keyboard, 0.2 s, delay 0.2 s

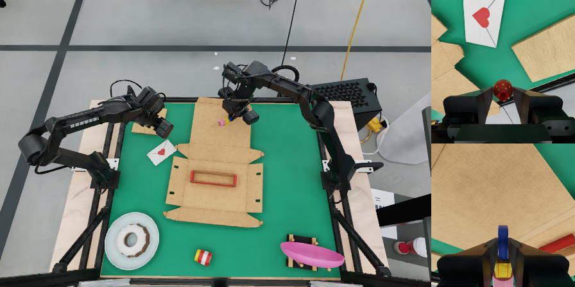R 60 899 511, -32 91 -27, 63 -1 -78, 11. L -230 894 487, 29 91 31, -79 4 62, 30. Camera 1012, -1 91 40, 100 1 0

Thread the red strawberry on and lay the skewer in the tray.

R> x11 L> d9 r4 s4 i2 e1 l1 x2
